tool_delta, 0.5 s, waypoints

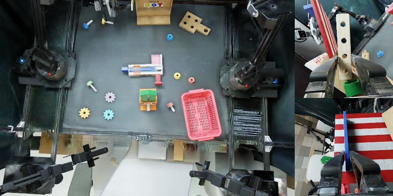R 85 725 580, -84 31 -46, -2 81 58, 8. L -78 873 616, 92 -27 -29, 1 76 -65, 29. Camera 1048, 0 98 18, 100 0 0

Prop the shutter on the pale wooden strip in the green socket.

R500500500500500500492 L493503503500500500487
